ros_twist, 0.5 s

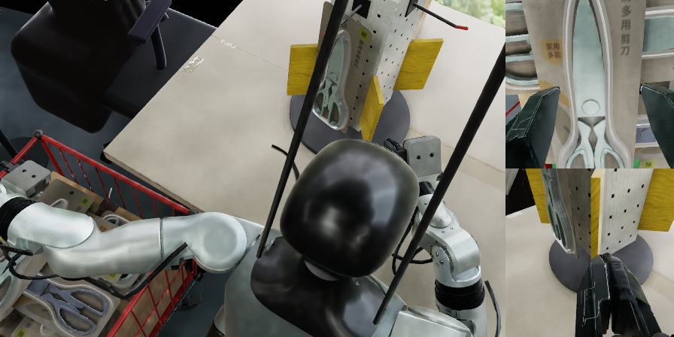R 306 17 165, 70 69 -18, 70 -71 -1, 0. L -90 477 67, 18 0 -98, 2 -100 1, 59. Camera -213 -34 870, 44 27 -86, 52 -86 0

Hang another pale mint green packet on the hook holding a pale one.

right_twist: {linear: {x: 0.000, y: 0.000, z: 0.000}, angular: {x: 0.00, y: 0.00, z: 0.00}}
right_gripper: {position: 0.000}
left_twist: {linear: {x: 0.017, y: 0.016, z: -0.011}, angular: {x: 0.01, y: -0.02, z: 0.06}}
left_gripper: {position: 0.060}
